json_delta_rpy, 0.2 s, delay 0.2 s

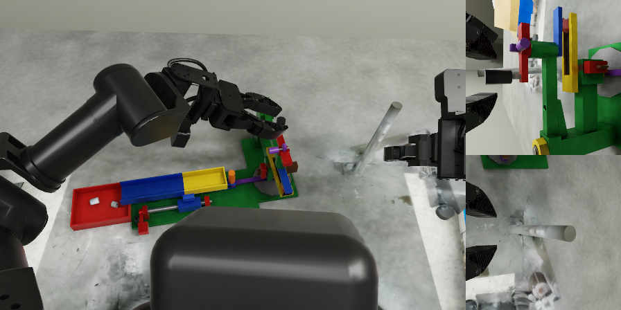R 441 -310 212, 54 4 -84, 1 -100 -4, 36. L 500 -56 244, 18 -84 -50, 98 21 0, 44. Camera -20 18 833, 59 2 -81, 4 -100 0

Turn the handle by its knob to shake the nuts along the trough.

{"right": {"grip": 0.35}, "left": {"position": {"x": -0.8, "y": 2.2, "z": 21.9}, "grip": 0.43}}
